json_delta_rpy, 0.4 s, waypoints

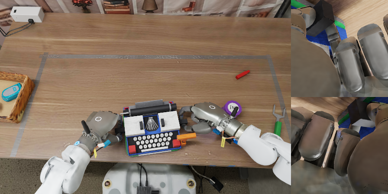R 437 -116 40, -5 49 -87, -99 -13 -2, 14, tips -57 -151 228, -56 -174 228, -30 -138 134, -6 -138 134, 8 -149 123. L 403 114 37, 5 -17 -98, 99 13 2, 14, tips -60 153 217, -61 177 219, -35 150 122, -17 156 123, 5 158 114. Camera 182 13 778, 44 1 -90, 1 -100 -1

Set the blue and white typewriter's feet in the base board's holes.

{"right": {"position": {"x": -3.0, "y": -0.2, "z": -0.2}, "rotation": {"roll": 0.0, "pitch": -0.5, "yaw": -1.6}, "grip": 0.00, "thumb": {"thumb_x": 0.0, "thumb_y": 0.1, "thumb_z": 0.0}, "index": {"index_x": 0.1, "index_y": 0.2, "index_z": -0.1}}, "left": {"position": {"x": 5.2, "y": 0.6, "z": 0.9}, "rotation": {"roll": 0.4, "pitch": -0.1, "yaw": -1.5}, "grip": 0.00, "thumb": {"thumb_x": 0.0, "thumb_y": -0.3, "thumb_z": 0.2}, "index": {"index_x": 0.1, "index_y": -0.1, "index_z": 0.0}}}
